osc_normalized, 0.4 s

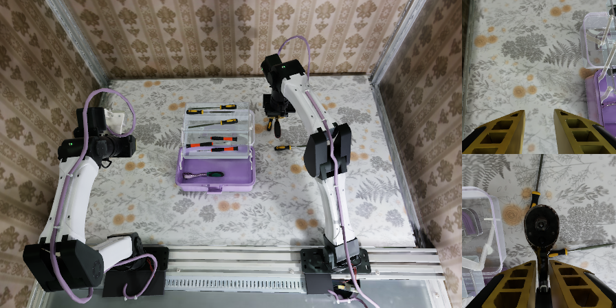R 453 -144 137, 16 -1 -99, -2 -100 0, 11. L 300 328 209, 57 0 -82, -2 -100 -1, 25. Camera -150 -38 954, 48 5 -87, 2 -100 -5

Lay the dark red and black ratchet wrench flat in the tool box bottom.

[-0.194, 0.202, 0.043, -0.013, -0.017, 0.463, 1.00, 0.000, 0.000, 0.000, 0.000, 0.000, 0.000, 0.45]
